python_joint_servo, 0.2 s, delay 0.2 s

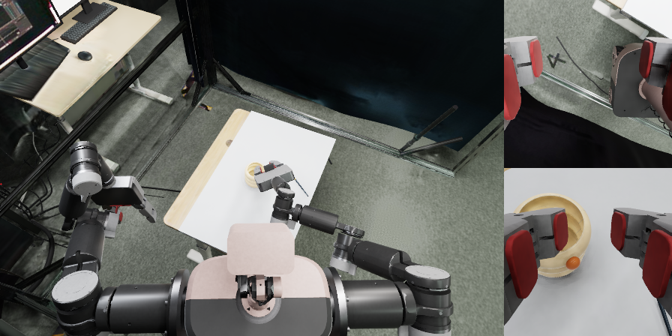R joints -57 113 -159 48 -20 -61 -122, 656 -66 125, 70 10 -70, 29 -95 15, 50. L joints -148 -72 117 -116 -73 146 -71, 339 422 288, 0 1 -100, -2 -100 -1, 105. Camera -110 19 1324, 54 -2 -84, -2 -100 1
right.servo_j([-0.993, 1.980, -2.778, 0.843, -0.341, -1.073, -2.137])
right.gripper.move(0.050)
left.servo_j([-2.579, -1.256, 2.038, -2.020, -1.273, 2.557, -1.241])
left.gripper.move(0.105)

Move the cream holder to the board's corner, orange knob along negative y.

right.servo_j([-0.958, 2.111, -2.667, 0.463, -0.490, -0.833, -2.057])
right.gripper.move(0.052)
left.gripper.move(0.106)
